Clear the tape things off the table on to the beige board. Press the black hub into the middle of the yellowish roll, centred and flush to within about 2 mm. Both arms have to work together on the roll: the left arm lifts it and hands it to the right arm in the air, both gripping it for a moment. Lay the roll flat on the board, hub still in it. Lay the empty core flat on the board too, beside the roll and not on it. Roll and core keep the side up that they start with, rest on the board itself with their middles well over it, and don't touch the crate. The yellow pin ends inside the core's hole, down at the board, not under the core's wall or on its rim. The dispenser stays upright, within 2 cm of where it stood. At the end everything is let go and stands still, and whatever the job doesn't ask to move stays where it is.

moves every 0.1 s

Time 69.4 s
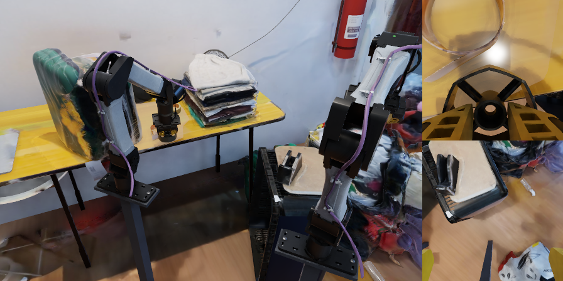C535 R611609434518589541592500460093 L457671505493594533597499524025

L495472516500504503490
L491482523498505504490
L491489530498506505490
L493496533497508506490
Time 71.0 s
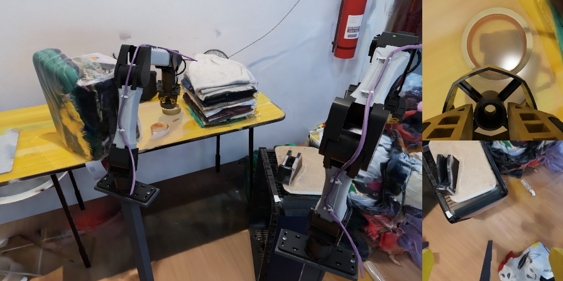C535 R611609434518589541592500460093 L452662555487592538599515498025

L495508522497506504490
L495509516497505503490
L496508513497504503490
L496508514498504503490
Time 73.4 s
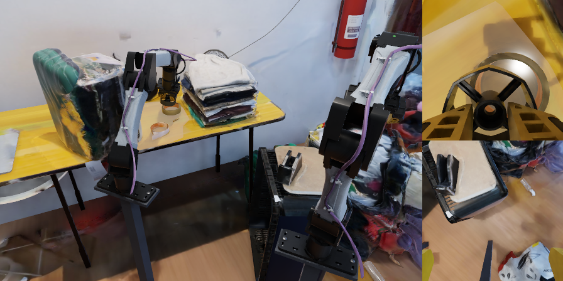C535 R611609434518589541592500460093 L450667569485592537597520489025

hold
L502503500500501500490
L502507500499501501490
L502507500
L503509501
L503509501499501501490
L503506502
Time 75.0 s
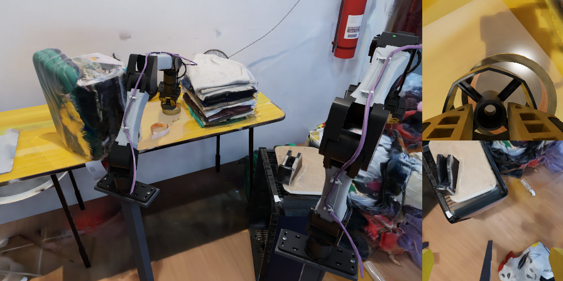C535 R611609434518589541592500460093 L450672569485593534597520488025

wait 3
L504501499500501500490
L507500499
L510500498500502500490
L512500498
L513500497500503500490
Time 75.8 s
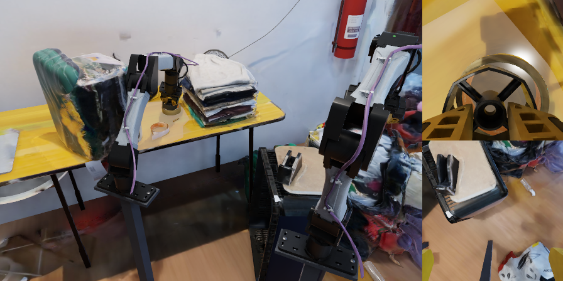C535 R611609434518589541592500460093 L452672569485593534597520487025

L512500497
L511500497500503500490
L513500497500503500490
L514502496500503500490
L516503496499504500490
L518505495499504501490
L519507494498505501490
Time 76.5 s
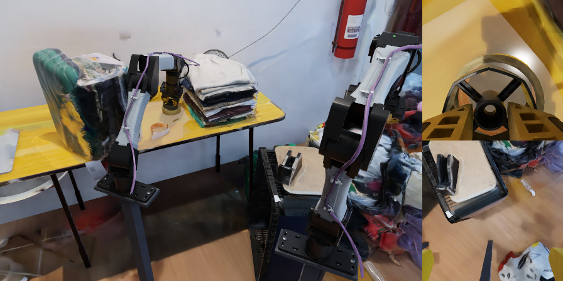C535 R611609434518589541592500460093 L453672569484593534597521486025

L520510494498505500490
L521511494498505499490
L520512495498504495490
L520514495498503492490
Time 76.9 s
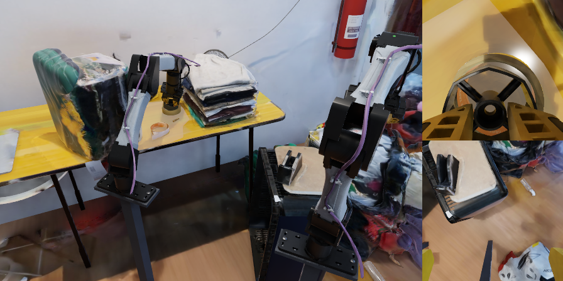C535 R611609434518589541592500460093 L453672569484593534597522487025

L519516495498502489490
L519518495498502485490
L516517495498501484490
L512511499500500484490
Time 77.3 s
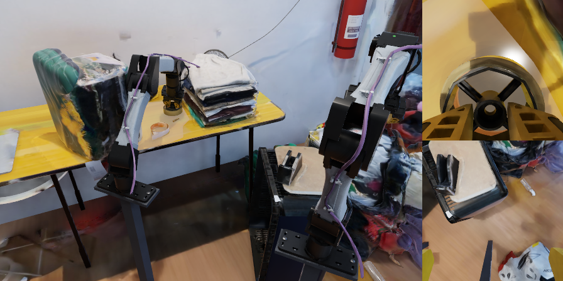C535 R611609434518589541592500460093 L455676568492594532598513486025

L510510499500499485490
L508507498500499487490
L507504497500499491490
L506503497500499494490
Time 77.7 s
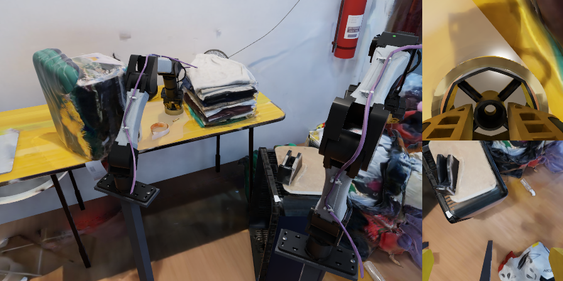C535 R611609434518589541592500460093 L457678568501595532599504487025

L504502496500499496490
L504502496500499496490
L503502496500499497490
L502501496
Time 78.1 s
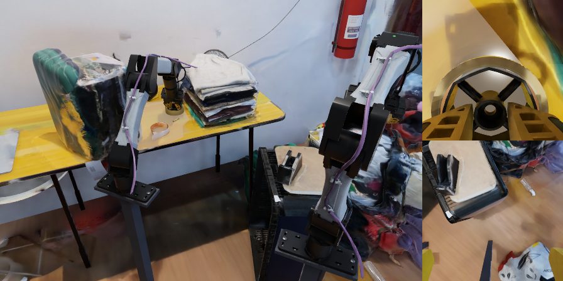C535 R611609434518589541592500460093 L457678568502594533599502487025

L502501496
L502501495
L502501496
L502501496
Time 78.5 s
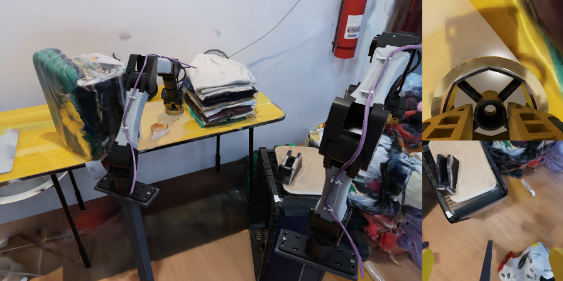C535 R611609434518589541592500460093 L457678568503594534599502488025

L502501496
L502501496
L502501496
L501501496
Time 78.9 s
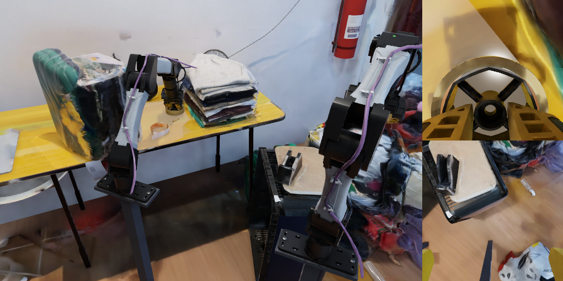C535 R611609434518589541592500460093 L457678568503594534599501488025

L501501496
L500501497
L500501498
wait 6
L500495499
L500490499
L500487499
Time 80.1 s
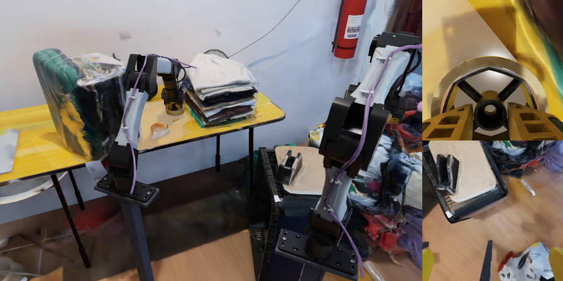C535 R611609434518589541592500460093 L458678568504594533599500488025

L500485499
L499486500
L499486502
L499486504
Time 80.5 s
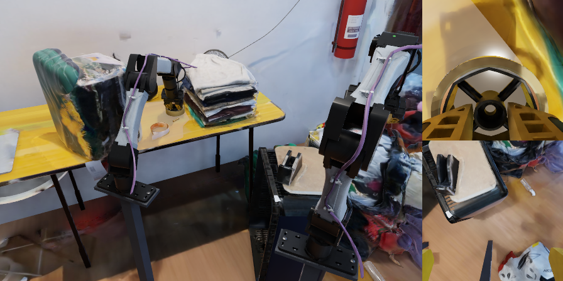C535 R611609434518589541592500460093 L458678567504595531599500488025

L499486504
L499485504
L499486504
L499486506
L500487509504500500490
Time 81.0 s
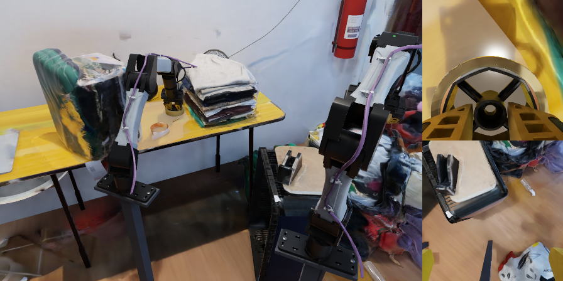C535 R611609434518589541592500460093 L458678565504596528599500488025

L500488510505500500490
L500490510505500500490
L500493508504500500490
L500494508504500500490
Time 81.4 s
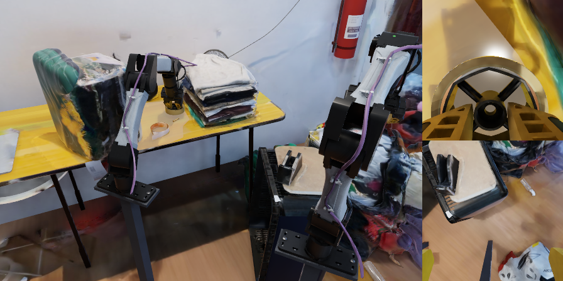C535 R611609434518589541592500460093 L458676566504596529599500488025

L499495507504500500490
L499496506503500500490
L500496506503500500490
L500497505
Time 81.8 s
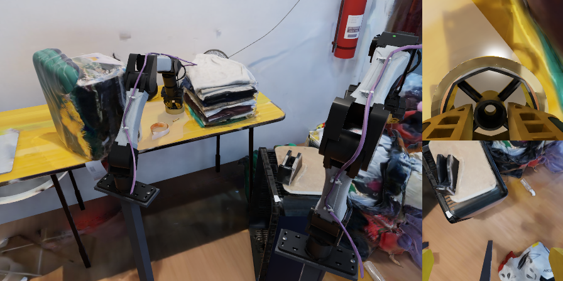C535 R611609434518589541592500460093 L458676566504595530599500488025

L500497505
L500497504
L499498502
L499498501
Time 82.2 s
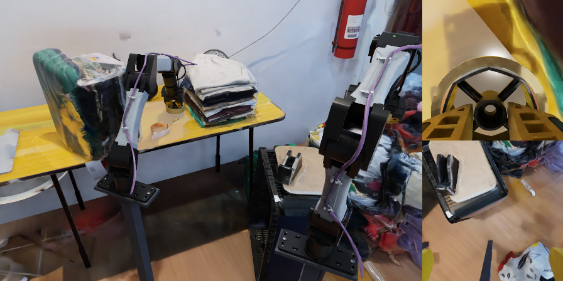C535 R611609434518589541592500460093 L458675567504595531599499488025

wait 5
L494500498
L489502496
L488506495
L488513493
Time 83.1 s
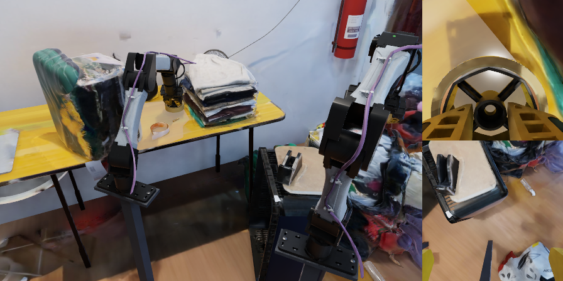C535 R611609434518589541592500460093 L457673567505594534599500488025

L491518493
L495520494
L497516494
L498513495
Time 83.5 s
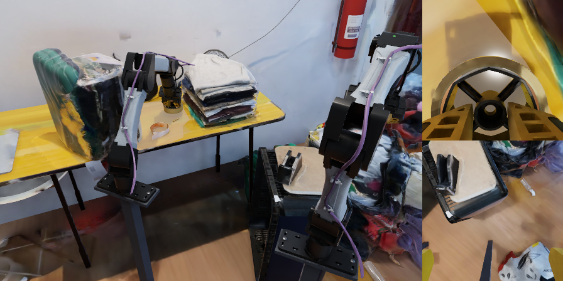C535 R611609434518589541592500460093 L456675567504594534599500488025

L498513494497501500490
L497514493497501500490
L497514492496501500514
L497514492496500500508
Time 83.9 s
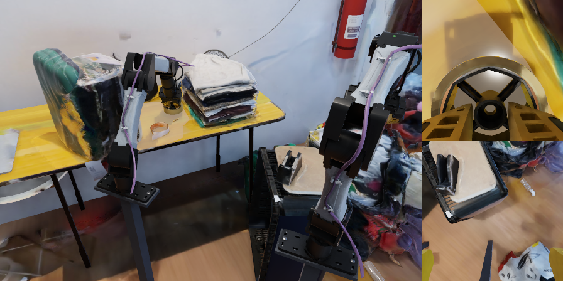C535 R611609434518589541592500460093 L456676567504594534599500488030

L497510494497500500507
L498508495
L499506496
L500503498
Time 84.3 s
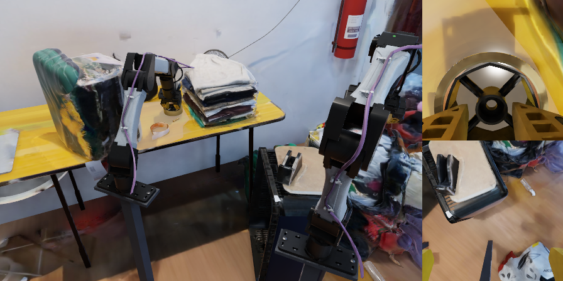C535 R611609434518589541592500460093 L455677566504594533599500488033

L500503497
L500490497
L500476496
L500472493504500499500
L500469491510500498500
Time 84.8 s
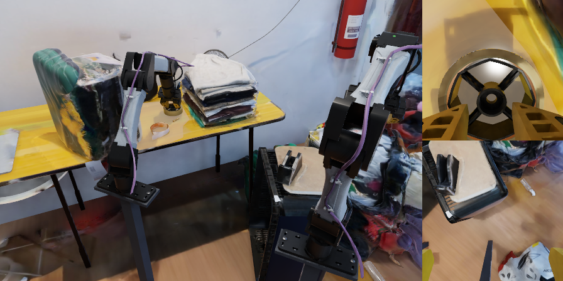C535 R611609434518589541592500460093 L455674564504594533599500488033

L501476487518500497540
L503485492525500496540
L505492498530500495540
L506492505534500495521
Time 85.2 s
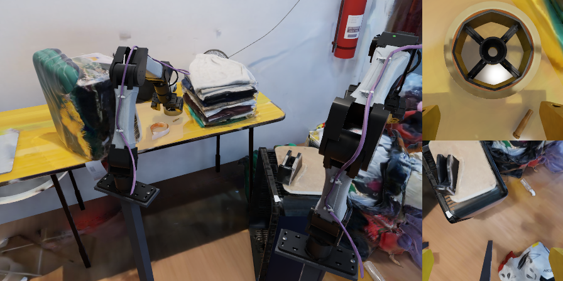C535 R611609434518589541592500460093 L452674553506588547599499488086

L509488510537500495512
L510482513539500494500
L510481518534500495500
L508481522528500496500
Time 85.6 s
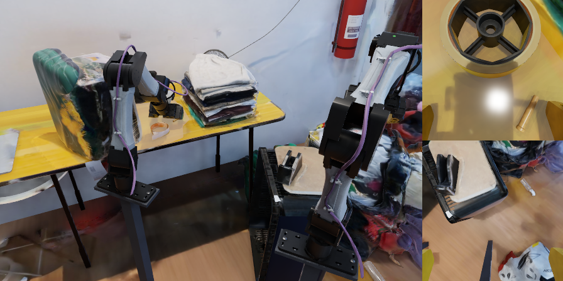C535 R611609434518589541592500460093 L452678549509575566599499487093

L507482523523500497500
L506486519519500497500
L504494514513500498500
L503499512509500499500
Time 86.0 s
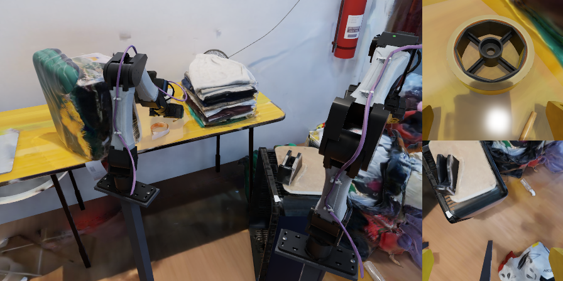C535 R611609434518589541592500460093 L453675552511564576599498487093

L502503511506500500500
L501509508504500500500
L501513506
L502513504
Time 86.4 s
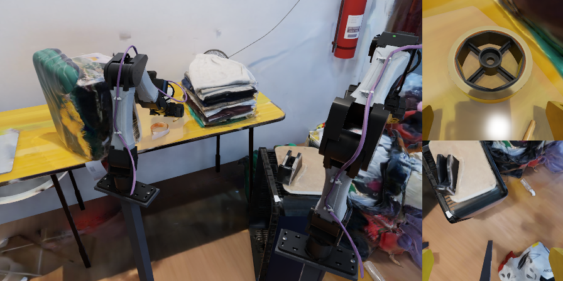C535 R611609434518589541592500460093 L453675554512561578599499487093

L502511504
L502509504
L502509504
L502510504
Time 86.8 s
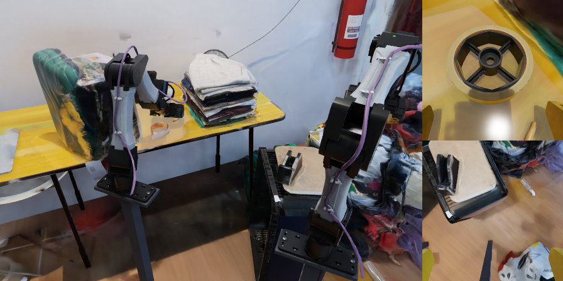C535 R611609434518589541592500460093 L453676554512561579599499486093

L501508503
L501504503
L501499503
L501497502
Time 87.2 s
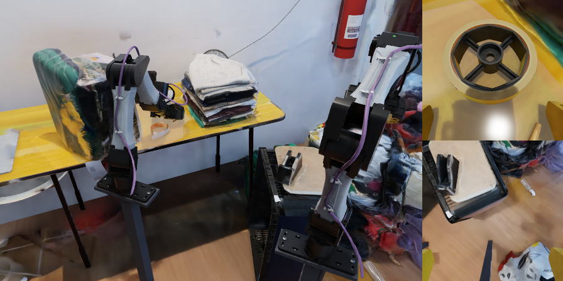C535 R611609434518589541592500460093 L453677555512561579599499486093

L500499502
hold
hold
hold
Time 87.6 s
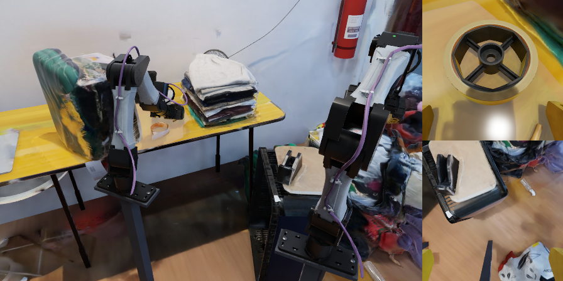C535 R611609434518589541592500460093 L453678555511561579599499487093

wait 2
L501500508
L503502515
L504502519
L504502518501500500500
